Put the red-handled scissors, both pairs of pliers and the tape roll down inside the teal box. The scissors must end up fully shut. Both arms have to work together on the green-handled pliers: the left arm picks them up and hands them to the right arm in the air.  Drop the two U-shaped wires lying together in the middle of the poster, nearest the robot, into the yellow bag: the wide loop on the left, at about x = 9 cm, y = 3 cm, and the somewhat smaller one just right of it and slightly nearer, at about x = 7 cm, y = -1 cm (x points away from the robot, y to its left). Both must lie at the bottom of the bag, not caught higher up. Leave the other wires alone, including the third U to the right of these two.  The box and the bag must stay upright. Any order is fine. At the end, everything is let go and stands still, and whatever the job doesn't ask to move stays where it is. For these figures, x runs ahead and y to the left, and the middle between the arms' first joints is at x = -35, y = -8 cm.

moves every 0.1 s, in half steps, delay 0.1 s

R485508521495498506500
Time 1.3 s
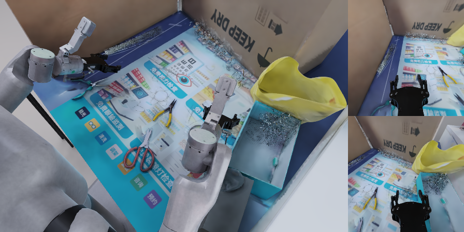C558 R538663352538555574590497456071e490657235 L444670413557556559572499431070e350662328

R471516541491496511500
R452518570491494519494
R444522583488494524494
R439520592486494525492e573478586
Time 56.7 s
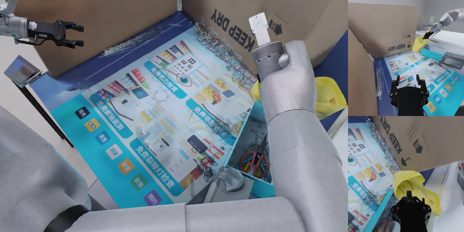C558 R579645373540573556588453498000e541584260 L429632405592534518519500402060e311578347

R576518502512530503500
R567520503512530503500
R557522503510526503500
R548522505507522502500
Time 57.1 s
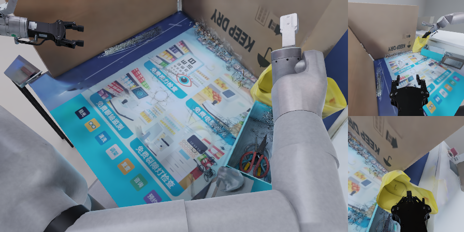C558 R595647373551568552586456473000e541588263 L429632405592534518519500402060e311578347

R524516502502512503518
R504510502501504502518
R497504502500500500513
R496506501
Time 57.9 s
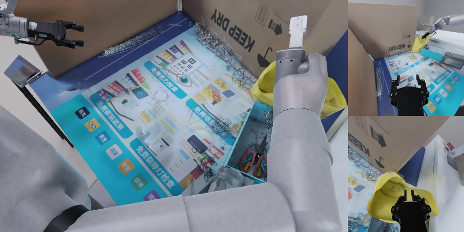C558 R600649373555567550584457466017e540590266 L429632405592534518519500402060e311578347

hold
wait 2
R491484484500500500506
R482468466500500500506
R481450454503500500511
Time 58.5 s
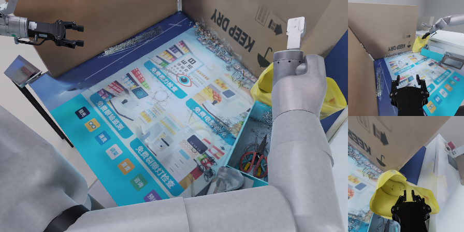C558 R598649371554568549584457467020e541590264 L429632405592534518519500402060e311578347

R482444451503502500508
R492462472503502500505
R500482493
R503494498
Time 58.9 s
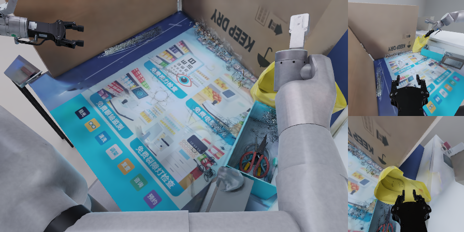C558 R595641364554568549584457466029e542587255 L429632405592534518519500402060e311578347

R502496499
R502496499
R502494499
R503494500
R503496500
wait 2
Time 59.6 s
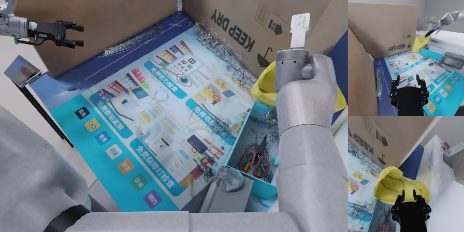C558 R595641364554568550584458466029e542587255 L429632405592534518519500402060e311578347

hold
hold
hold
hold
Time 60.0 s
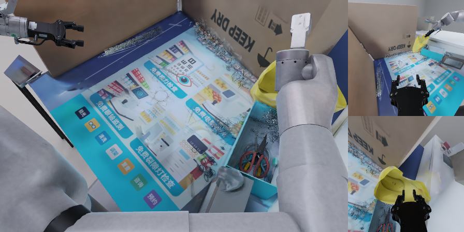C558 R595641364554568550584458466029e542587255 L429632405592534518519500402060e311578347

hold
hold
hold
hold
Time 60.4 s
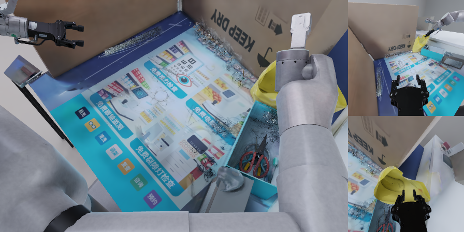C558 R595641364554568550584458466029e542587255 L429632405592534518519500402060e311578347

hold
hold
hold
hold
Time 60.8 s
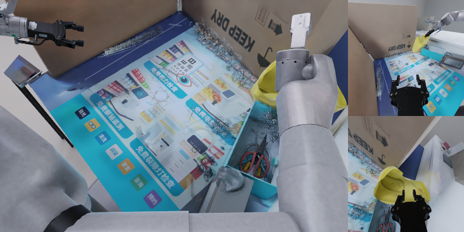C558 R595641364554568550584458466029e542587255 L429632405592534518519500402060e311578347

done
